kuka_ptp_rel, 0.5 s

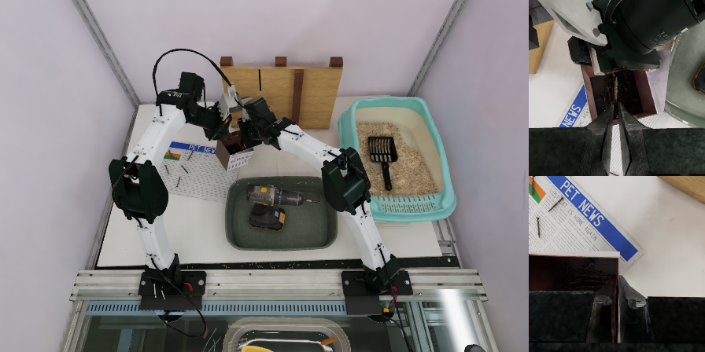R joints 39 133 115 -23 -6 14, 459 102 122, 52 56 -64, 55 -80 -25, 3. L joints -11 112 106 -57 37 50, 423 140 200, 24 -67 -71, -94 -34 0, 5. Camera -177 -3 949, 51 3 -86, 0 -100 -3

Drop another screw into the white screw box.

R: GRIP(0.0)
L: PTP_REL {A1 0.66, A2 -1.04, A3 -5.24, A4 5.45, A5 5.17, A6 6.17}
L: GRIP(28.4)
